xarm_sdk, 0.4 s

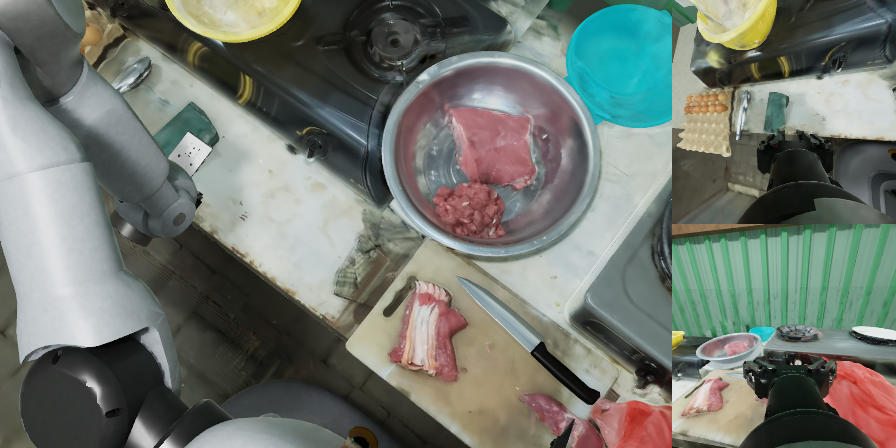R 305 -223 180, 96 14 -25, 15 -99 0, 102. L 243 476 1, 22 28 -93, 7 -96 -28, 27. Camera 87 39 1244, 20 16 -97, 62 -78 0
right.set_servo_cartesian([304.9, -222.9, 180.2, 179.7, -75.7, 8.9])
right.set_gripper_position(850)
left.set_servo_cartesian([242.9, 475.9, 1.2, -163.5, -13.5, 0.0])
left.set_gripper_position(224)

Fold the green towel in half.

finish()
